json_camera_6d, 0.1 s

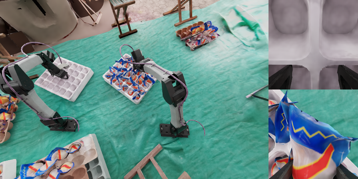R 37 -212 822, -4 -29 96, 99 -17 -1, 44. L -612 -111 861, 2 39 92, 92 36 -17, 58. Camera 788, -2 -38 -92
{"right": {"position": [0.037, -0.212, 0.822], "rotation": [-0.168, -0.943, -0.288, 0.985, -0.171, -0.013], "gripper": 0.044}, "left": {"position": [-0.612, -0.111, 0.861], "rotation": [0.392, -0.851, 0.349, 0.920, 0.355, -0.168], "gripper": 0.058}}

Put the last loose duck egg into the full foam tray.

{"right": {"position": [0.017, -0.232, 0.841], "rotation": [-0.109, -0.881, -0.461, 0.990, -0.136, 0.027], "gripper": 0.039}, "left": {"position": [-0.612, -0.111, 0.861], "rotation": [0.393, -0.851, 0.349, 0.920, 0.355, -0.168], "gripper": 0.058}}
